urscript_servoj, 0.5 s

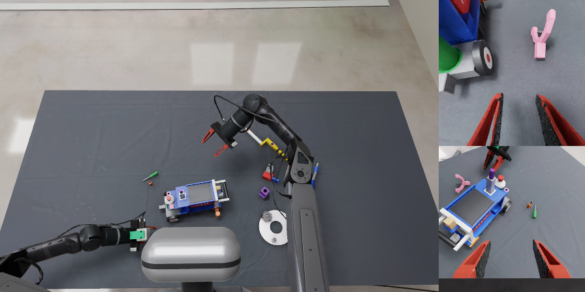R joints 39 173 -139 43 -85 75, 537 -28 250, -33 63 -71, 72 65 25, 59. L joints 1 113 -50 21 23 38, 276 194 52, 15 -75 -65, -98 -5 -18, 33. Camera 65 -30 1208, 45 -3 -89, -3 -100 2
servoj([0.6841, 3.0183, -2.4261, 0.7559, -1.4822, 1.3015]) # right
rq_move(102) # right
servoj([0.0244, 1.9681, -0.8784, 0.3752, 0.4013, 0.6552]) # left
rq_move(168) # left

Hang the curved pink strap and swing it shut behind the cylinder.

servoj([0.0475, 2.0149, -0.7894, 0.6913, 0.5058, 0.3750]) # left
rq_move(169) # left
